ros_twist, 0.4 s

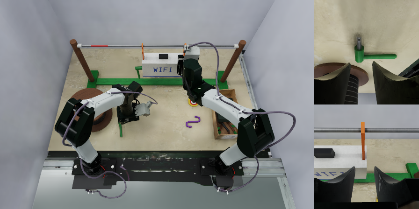R 443 -127 255, 99 -1 -16, -1 -100 1, 36. L 234 186 44, -1 1 -100, -98 -18 1, 43. Camera -171 11 957, 48 -1 -88, 0 -100 1

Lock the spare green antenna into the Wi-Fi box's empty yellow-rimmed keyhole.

right_twist: {linear: {x: 0.000, y: 0.000, z: 0.000}, angular: {x: -0.01, y: -0.01, z: 0.00}}
right_gripper: {position: 0.036}
left_twist: {linear: {x: 0.000, y: 0.001, z: -0.032}, angular: {x: -0.01, y: -0.02, z: 0.02}}
left_gripper: {position: 0.044}
